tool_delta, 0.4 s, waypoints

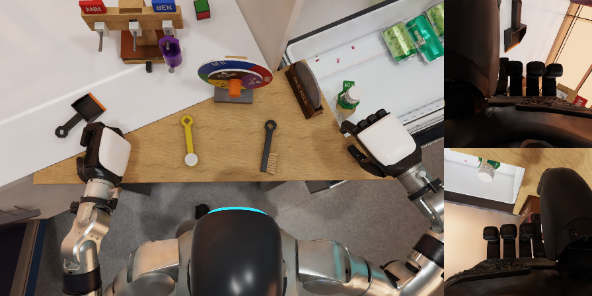R 283 800 165, -57 81 16, -48 -49 73, 34, tips -65 75 186, -70 127 192, -56 85 122, -74 95 116, -93 101 109. L -290 827 158, -47 77 43, -62 6 -78, 77, tips -25 -46 201, -26 -143 207, -29 -83 134, -49 -87 131, -70 -93 128. Camera 878, 0 98 18, 100 0 0

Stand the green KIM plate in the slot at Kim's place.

R500500500500500500502t500500500i500499500 L505527493493499498496i500500500
